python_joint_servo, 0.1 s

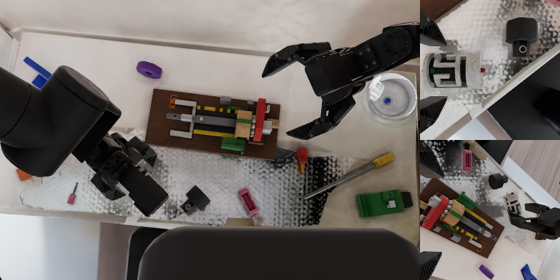R joints -122 -30 160 -106 -53 -22 24, 356 -51 160, -18 58 -79, 88 46 14, 100. L joints 68 145 19 -134 28 30 -14, 222 194 23, -9 -10 -99, -79 62 1, 74. Camera 135 36 855, 21 2 -98, 9 -100 0
right.servo_j([-2.127, -0.519, 2.801, -1.850, -0.926, -0.392, 0.419])
right.gripper.move(0.100)
left.servo_j([1.185, 2.536, 0.339, -2.342, 0.480, 0.531, -0.248])
left.gripper.move(0.074)

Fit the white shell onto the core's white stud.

left.servo_j([1.217, 2.546, 0.350, -2.322, 0.478, 0.535, -0.237])
